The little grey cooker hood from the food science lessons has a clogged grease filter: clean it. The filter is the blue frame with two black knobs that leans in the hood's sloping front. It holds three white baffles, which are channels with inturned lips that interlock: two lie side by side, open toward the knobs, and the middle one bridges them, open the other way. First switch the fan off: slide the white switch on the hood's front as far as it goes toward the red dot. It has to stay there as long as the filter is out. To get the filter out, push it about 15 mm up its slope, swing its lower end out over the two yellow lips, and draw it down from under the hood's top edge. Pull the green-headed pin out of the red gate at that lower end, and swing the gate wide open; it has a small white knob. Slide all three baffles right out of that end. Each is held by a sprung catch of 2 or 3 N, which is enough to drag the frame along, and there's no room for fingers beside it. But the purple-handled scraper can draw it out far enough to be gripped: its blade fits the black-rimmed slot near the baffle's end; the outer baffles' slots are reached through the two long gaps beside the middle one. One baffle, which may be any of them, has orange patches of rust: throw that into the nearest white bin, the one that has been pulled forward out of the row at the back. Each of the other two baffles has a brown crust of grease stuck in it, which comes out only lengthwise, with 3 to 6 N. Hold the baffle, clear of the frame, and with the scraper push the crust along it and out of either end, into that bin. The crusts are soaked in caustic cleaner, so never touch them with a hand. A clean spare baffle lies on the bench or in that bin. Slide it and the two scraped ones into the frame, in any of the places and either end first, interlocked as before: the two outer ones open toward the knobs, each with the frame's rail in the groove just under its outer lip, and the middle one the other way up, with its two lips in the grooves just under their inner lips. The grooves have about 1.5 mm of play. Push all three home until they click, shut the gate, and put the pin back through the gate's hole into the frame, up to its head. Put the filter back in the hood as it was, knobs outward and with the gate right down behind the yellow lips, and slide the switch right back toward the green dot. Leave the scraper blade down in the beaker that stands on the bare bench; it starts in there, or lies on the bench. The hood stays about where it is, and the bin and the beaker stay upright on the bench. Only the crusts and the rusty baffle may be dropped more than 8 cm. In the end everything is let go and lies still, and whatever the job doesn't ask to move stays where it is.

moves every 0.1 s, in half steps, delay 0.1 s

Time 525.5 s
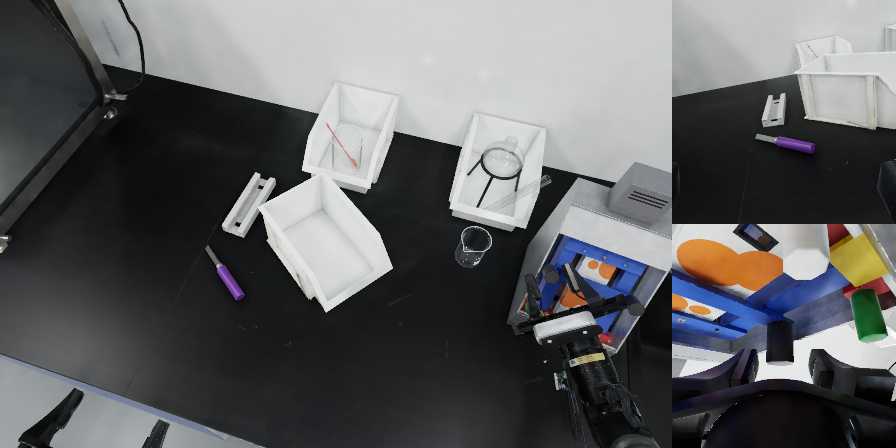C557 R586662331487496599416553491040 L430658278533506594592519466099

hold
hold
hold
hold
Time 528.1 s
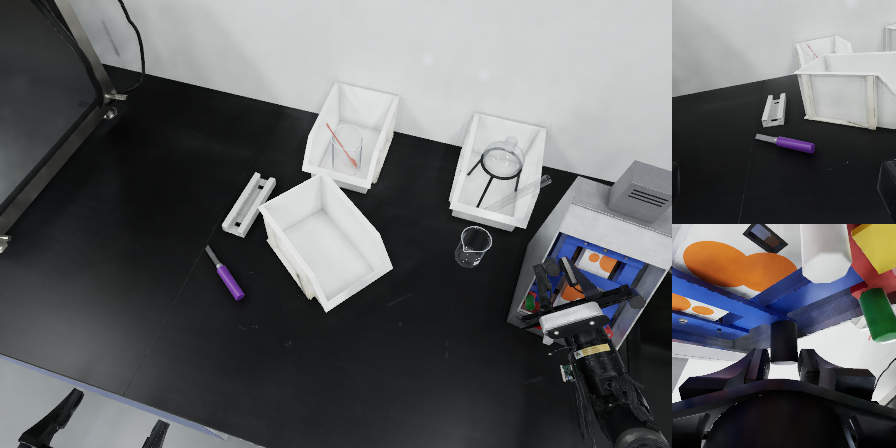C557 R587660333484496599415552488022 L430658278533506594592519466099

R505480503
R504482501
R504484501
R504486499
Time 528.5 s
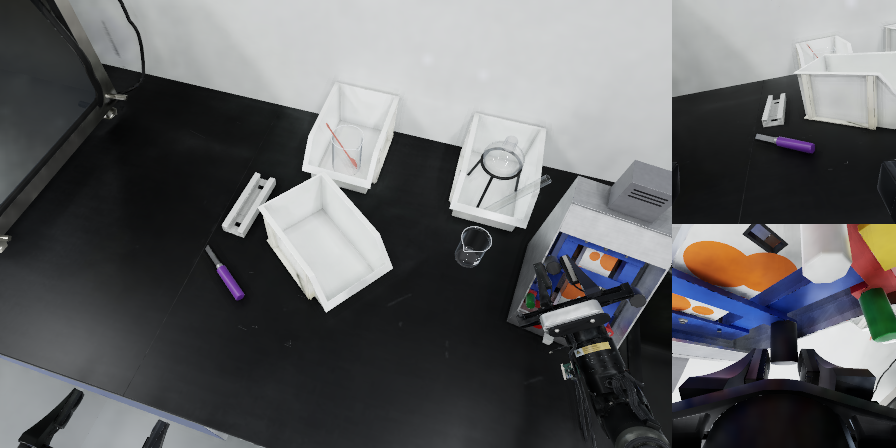C557 R587659334485497599415552489022 L430658278533506594592519466099

R504486499
R502488499
R502488499
R501490497
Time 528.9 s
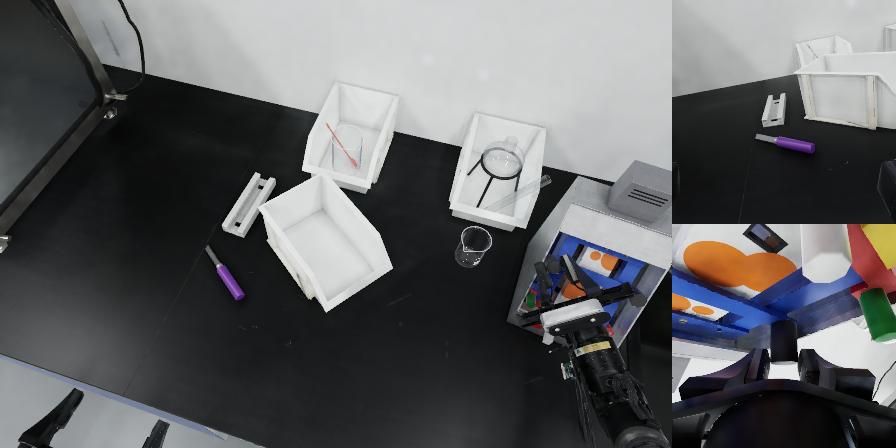C557 R587659334485497599415552489022 L430658278533506594592519466099

R499492498
R499494498
R497494499
R497494499
R499494498
R499494498
R497494499
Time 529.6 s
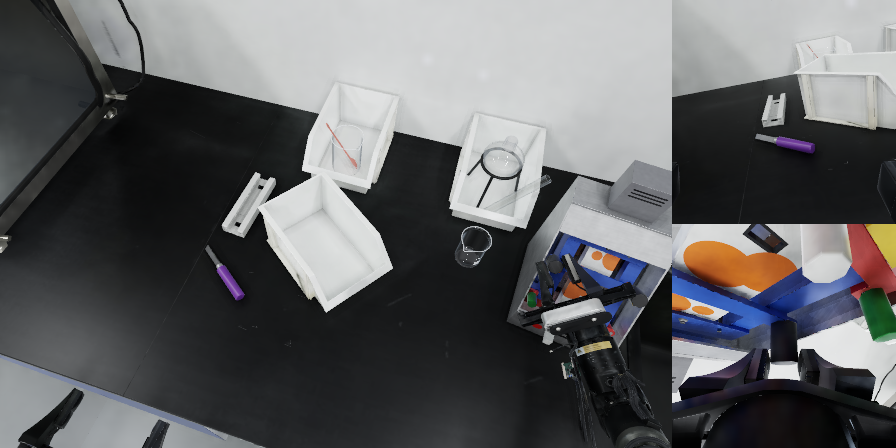C557 R588659334486496599415552490022 L430658278533506594592519466099

R497496499
R496496499
R496496499
R497490503499498498490
R499482504497496497490
R500472506485496505490
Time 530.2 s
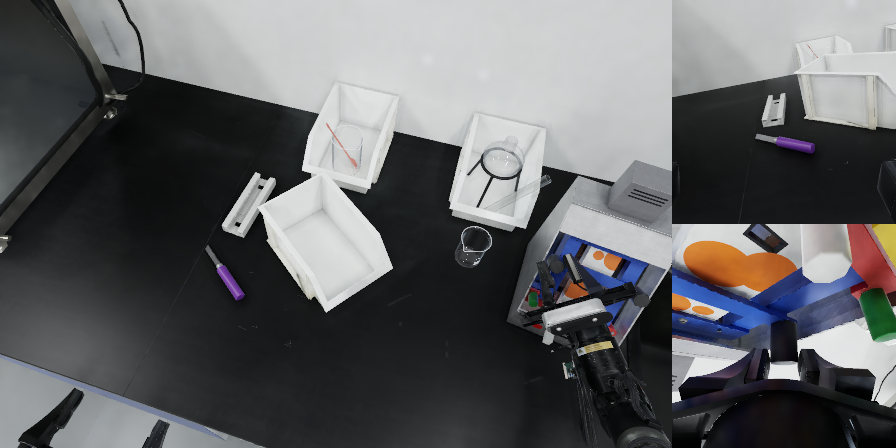C557 R588658334485496599416553490022 L430658278533506594592519466099

R502470506470498512490
R504474505461500517490
R506482504460504518490
R506510492458506518490
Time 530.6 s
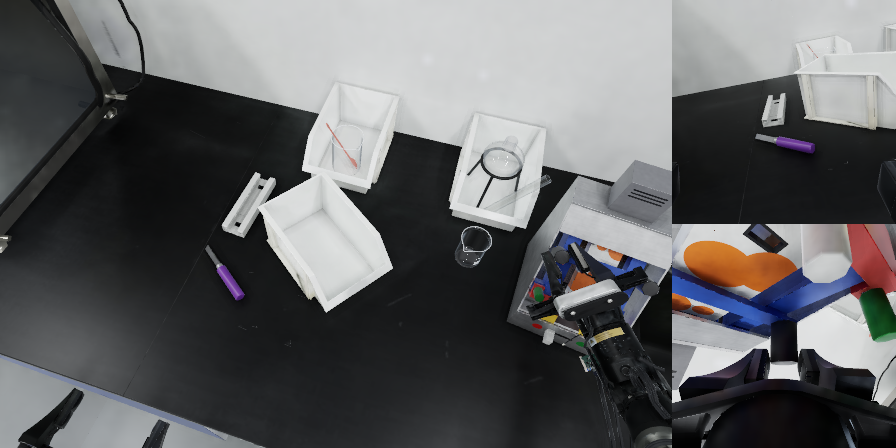C557 R587651335482510598413545480022 L430658278533506594592519466099

R504532480458508518490
R498544469461508517490
R499546465466510513490
R501542470473510509490
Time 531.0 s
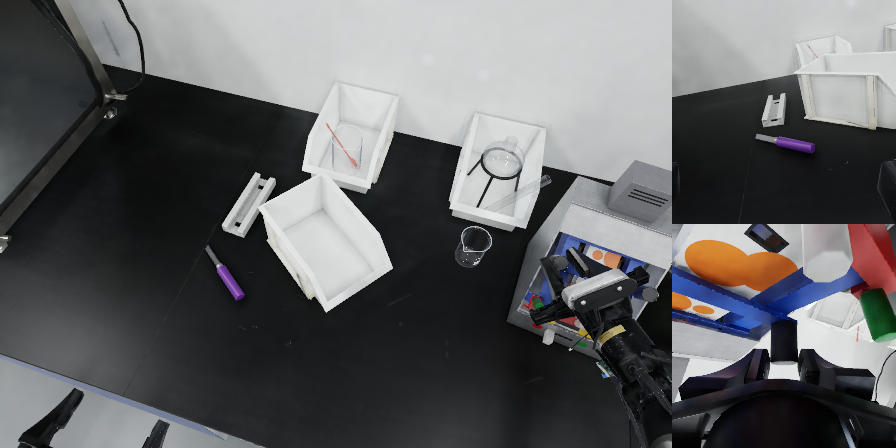C557 R585653331481524595410535473022 L430658278533506594592519466099

R504530475483510506490
R508526480487512504490
R509524482489512504490
R510520486491510503490
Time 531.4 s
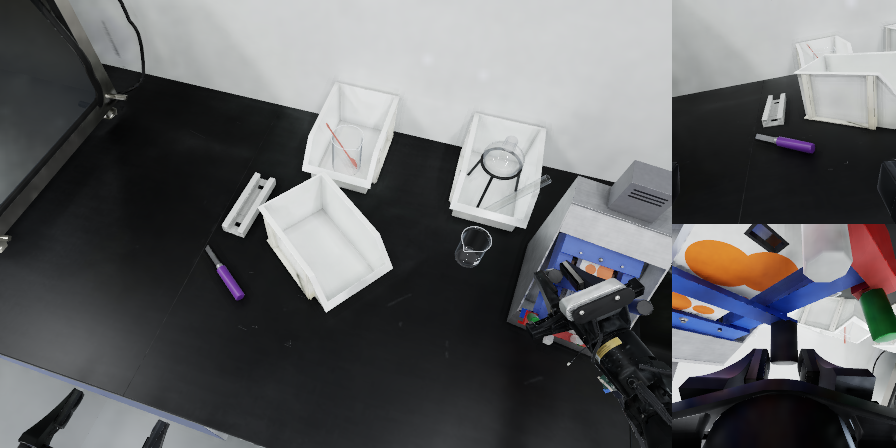C557 R582654326479529593410531470022 L430658278533506594592519466099

R509516489492510503490
R507514489494510502490
R506514487494508500490
R510516492494508500490
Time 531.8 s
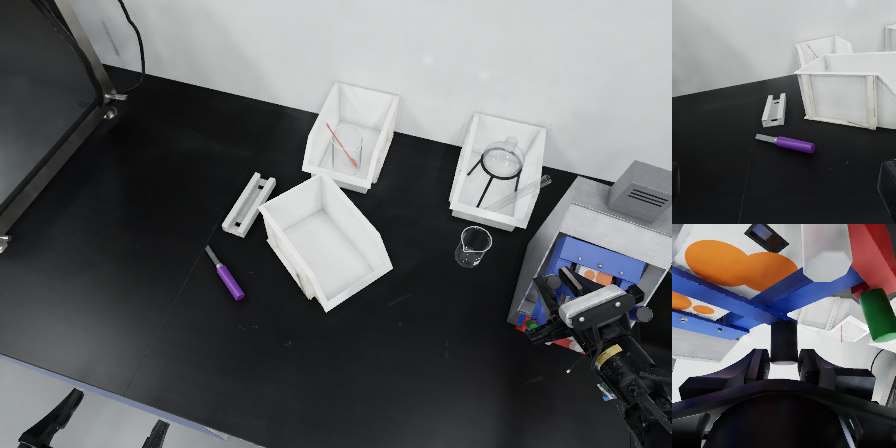C557 R581653324478529593410531470022 L430658278533506594592519466099

R514524497492510503490
R517530501490510501490
R517532501490510501490
R518532503490512501490
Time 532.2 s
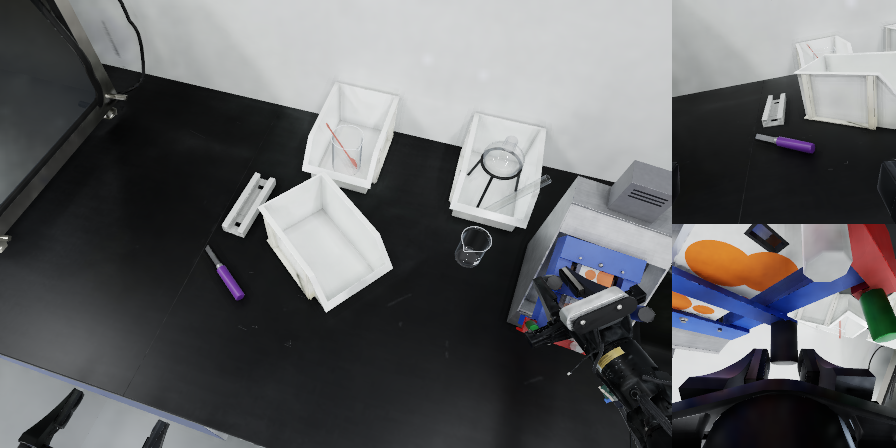C557 R580652323478528593410532469022 L430658278533506594592519466099

R518532503491512503490
R518530503491512503490
R514524504492508503490
R508516504494506502490
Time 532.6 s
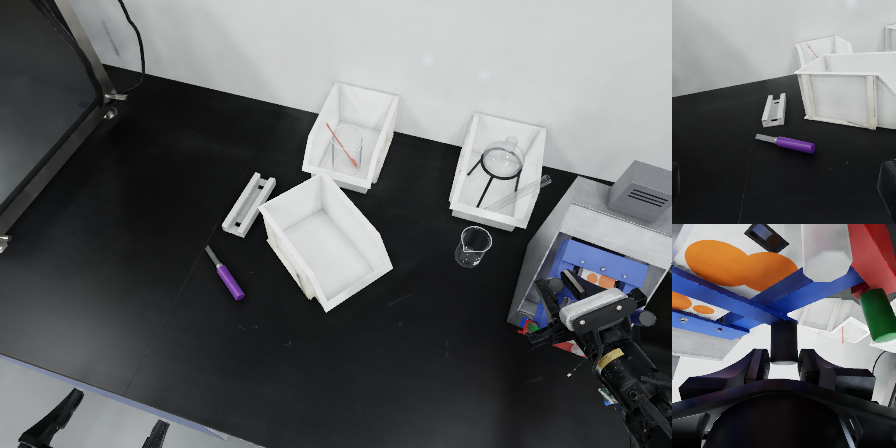C557 R582654323481531593409531472022 L430658278533506594592519466099

R503512501
R501508502
R500504500
hold
